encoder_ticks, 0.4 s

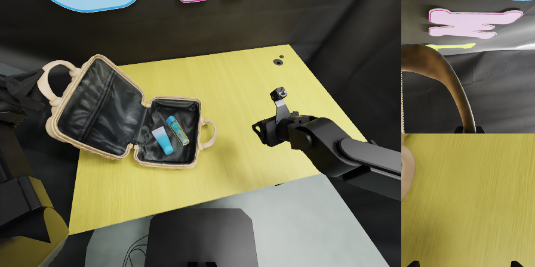R joints -31 51 68 -125 -49 -44 44, 484 -171 192, 61 27 -74, 40 -92 0, 49. L joints 13 -25 34 77 116 8 -76, 557 430 312, 72 -65 24, -20 14 97, 7. Torso joints 39. Base. Camera 218 26 610, 49 -2 -87, 0 -100 2
1700,2626,2826,631,1490,1551,2549,49,2193,1763,2438,2926,3373,2135,1179,7,39,0,0,2048

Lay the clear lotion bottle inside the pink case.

1700,2626,2826,631,1490,1551,2549,51,2201,1725,2472,2868,3386,2118,1159,3,39,-11,-16,2024
